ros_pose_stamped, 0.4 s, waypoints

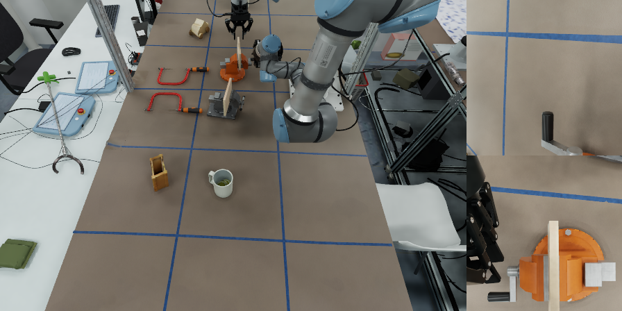R 403 -169 217, 0 0 -100, 99 11 0, 40. L 318 -136 124, 21 -68 -70, -8 70 -71, 31. Camera 378 1110 998, 3 -57 -82, -100 -4 0
right_pose: {position: {x: 0.4031, y: -0.1693, z: 0.2174}, orientation: {x: 0.668, y: 0.744, z: 0.002, w: 0.000}}
right_gripper: {position: 0.0401}
left_pose: {position: {x: 0.3184, y: -0.1361, z: 0.1244}, orientation: {x: -0.074, y: 0.919, z: -0.379, w: 0.081}}
left_gripper: {position: 0.0305}

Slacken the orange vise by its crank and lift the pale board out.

right_pose: {position: {x: 0.4009, y: -0.1695, z: 0.1666}, orientation: {x: 0.669, y: 0.743, z: 0.001, w: 0.000}}
right_gripper: {position: 0.0404}
left_pose: {position: {x: 0.3169, y: -0.2012, z: 0.0618}, orientation: {x: -0.074, y: 0.919, z: -0.379, w: 0.081}}
left_gripper: {position: 0.0302}
